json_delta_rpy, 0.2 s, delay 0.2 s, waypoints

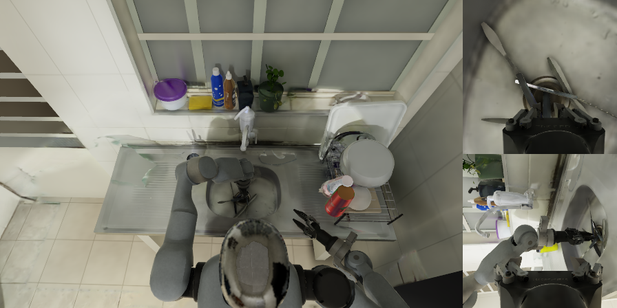R 303 -205 193, 69 70 -17, -12 -12 -98, 85. L 505 13 -80, -1 -1 -100, -94 -35 1, 24. Camera -101 30 1287, 54 3 -84, 3 -100 -2

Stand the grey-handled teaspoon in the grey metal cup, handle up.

{"right": {"position": {"x": -0.3, "y": -0.1, "z": 0.1}, "rotation": {"roll": 0.1, "pitch": -0.1, "yaw": -0.2}, "grip": 0.85}, "left": {"position": {"x": 1.7, "y": -0.9, "z": -24.5}, "rotation": {"roll": 0.0, "pitch": -0.3, "yaw": -0.1}, "grip": 0.20}}
